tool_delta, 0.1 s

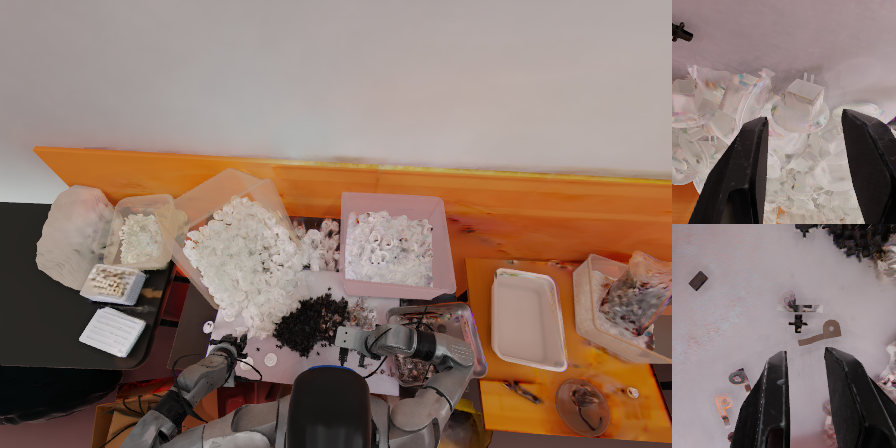R 87 969 119, -23 97 3, 20 2 98, 16. L -239 968 149, 5 83 56, -100 1 8, 32. Camera 1004, 2 89 45, 100 -2 0

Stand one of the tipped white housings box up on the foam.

R500500500500500500499 L501500512501501503501
